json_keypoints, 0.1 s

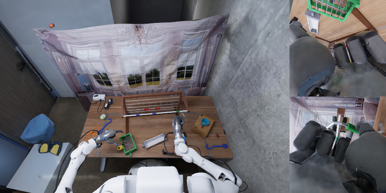R 516 -257 306, 61 -77 -17, -75 -49 -44, 12, tips -45 -156 227, -46 -176 230, -17 -147 130, 6 -146 128, 25 -145 122. L 378 280 208, -7 -41 -91, 99 -15 0, 94, tips -92 114 217, -97 227 213, -37 148 124, -17 150 124, 3 154 118. Camera -89 39 1346, 63 2 -77, 0 -100 -3
{"right": {"points": [443.3, -164.2, 325.7, 528.4, -249.3, 312.8, 504.5, -265.1, 298.7], "thumb": [-44.8, -156.2, 227.5], "index": [-45.7, -176.1, 229.6], "middle": [-17.1, -147.4, 129.8], "ring": [6.1, -146.4, 127.9], "little": [24.9, -144.7, 121.9]}, "left": {"points": [385.9, 329.4, 316.9, 434.4, 271.2, 207.7, 321.7, 288.5, 208.0], "thumb": [-92.2, 114.1, 216.8], "index": [-96.5, 227.3, 213.2], "middle": [-36.6, 148.3, 124.4], "ring": [-17.1, 150.4, 123.6], "little": [2.9, 154.2, 117.8]}}

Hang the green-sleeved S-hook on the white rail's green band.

{"right": {"points": [443.6, -153.9, 325.6, 525.3, -242.2, 319.5, 511.1, -252.4, 309.7]}, "left": {"points": [386.2, 329.6, 316.7, 434.7, 271.4, 207.6, 322.0, 288.8, 207.8]}}
